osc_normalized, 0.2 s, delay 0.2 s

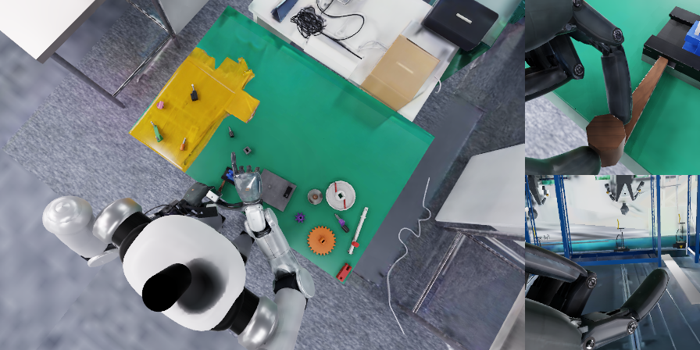R 360 81 300, 71 59 -39, 28 27 92, 98, tips 104 104 75, 61 169 147, 33 96 74, 11 104 76, -12 113 68. L 207 119 35, 29 -54 -79, -96 -16 -23, 18, tips 44 -128 82, 5 -128 145, -10 -96 73, -31 -98 75, -50 -97 68. Camera 291 -68 1117, 11 7 -99, 59 -80 1

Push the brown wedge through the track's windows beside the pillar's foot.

[0.000, 0.000, 0.000, 0.000, 0.000, 0.000, -0.86, 0.000, 0.000, 0.000, 0.000, 0.000, 0.000, 0.000, 0.000, 0.000, 0.000, 0.000, 0.000, 0.000, 0.000, 0.000, 0.032, 0.004, 0.002, 0.000, 0.000, 0.000, 0.81, 0.000, 0.000, 0.000, 0.000, 0.000, 0.000, 0.000, 0.000, 0.000, 0.000, 0.000, 0.000, 0.000, 0.000, 0.000]
